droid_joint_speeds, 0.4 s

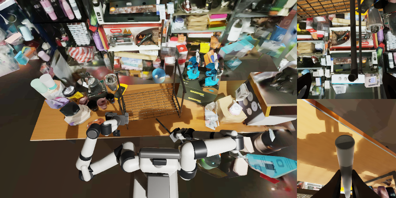R joints -65 68 -106 -127 -115 -19 -21, 260 -120 138, 35 31 -88, -66 75 0, 13. L joints 38 71 116 -142 21 -69 -87, 280 246 477, 77 -1 -64, 2 100 1, 89. Camera -144 29 1389, 50 3 -86, 2 -100 -2

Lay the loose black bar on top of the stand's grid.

[-0.28, 0.07, -0.11, -0.10, 0.12, -0.04, 0.06, 1.00, 0.00, 0.00, 0.00, 0.00, 0.00, 0.00, 0.00, 0.01]
